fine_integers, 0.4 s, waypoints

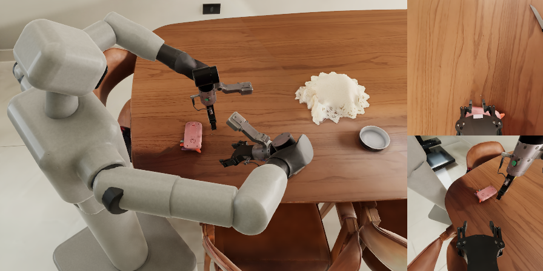R 397 -172 146, -20 69 -70, 96 28 0, 69. L 482 22 56, 11 -4 -99, -45 -89 -1, 31. Camera -85 -644 1162, 37 46 -81, 78 -62 0
39667,-17242,14628,-14542,-19498,-6199,6927,48193,2179,5612,30362,-7235,1871,3134

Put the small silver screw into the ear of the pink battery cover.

39441,-18415,15203,-15260,-17815,-7497,7060,48320,205,4277,30532,-6467,1192,2956
